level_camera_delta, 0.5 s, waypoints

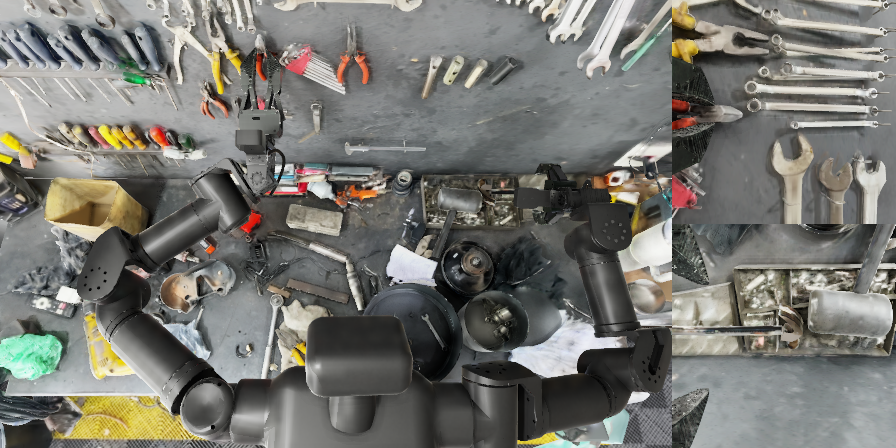R 534 1057 481, 1 88 48, 1 -48 88, 95. L -155 663 605, 1 -38 92, 100 0 -1, 19. Camera 1273, -1 94 34, 100 1 0

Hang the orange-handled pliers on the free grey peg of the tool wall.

R500500500 L501502503499501500481
